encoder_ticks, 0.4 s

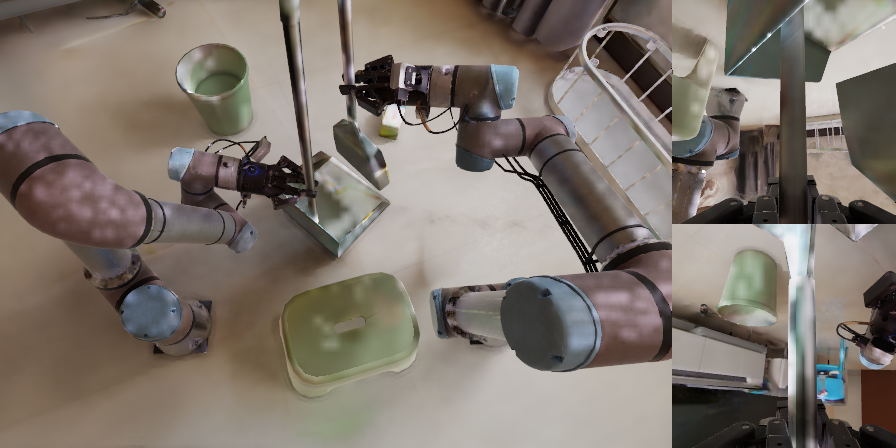R joints 93 -102 122 -161 -26 -39, 411 -22 459, 29 92 -26, -96 28 -8, 23. L joints 47 -79 143 -223 -140 20, 276 60 261, -10 -97 -23, 99 -11 4, 23. Camera -172 27 1083, 40 -2 -92, -3 -100 1
3110,888,3430,211,1751,1604,23,2579,1154,3673,-491,453,2272,23

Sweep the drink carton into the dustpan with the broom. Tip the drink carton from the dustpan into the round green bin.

3105,883,3430,219,1757,1597,0,2579,1154,3673,-491,453,2272,0
